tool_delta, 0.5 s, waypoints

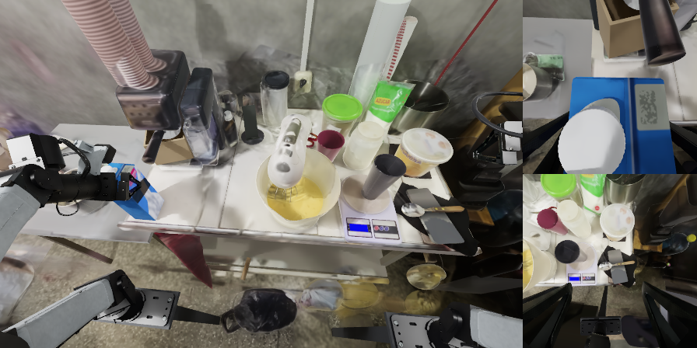R 439 314 259, 4 88 48, 100 0 -9, 98. L -403 470 319, 7 81 58, 100 -3 -8, 98. Camera 626, -4 81 59, 100 4 0

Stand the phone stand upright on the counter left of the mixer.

R500500500 L509503460500505502501
